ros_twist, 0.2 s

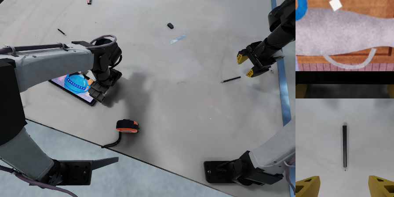R 391 -409 96, -1 1 -100, -96 -28 1, 54. L 336 177 13, 6 13 -99, 87 -50 -1, 94. Camera 69 2 561, 37 -1 -93, -1 -100 1

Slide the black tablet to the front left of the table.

right_twist: {linear: {x: 0.000, y: 0.000, z: 0.000}, angular: {x: 0.00, y: 0.00, z: 0.00}}
right_gripper: {position: 0.055}
left_twist: {linear: {x: 0.050, y: 0.060, z: 0.000}, angular: {x: -0.03, y: -0.01, z: 0.23}}
left_gripper: {position: 0.094}
